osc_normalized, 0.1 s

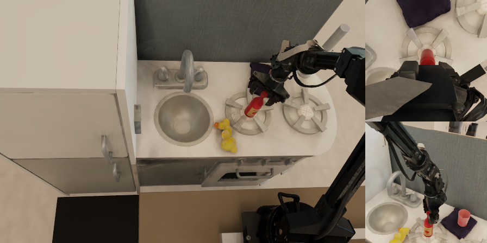R 324 -33 107, 3 0 -100, -65 -76 -1, 44. Camera -5 247 707, 39 -12 -91, -4 -99 11

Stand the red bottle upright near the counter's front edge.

[0.002, -0.004, 0.000, -0.007, 0.006, -0.004, 1.00]
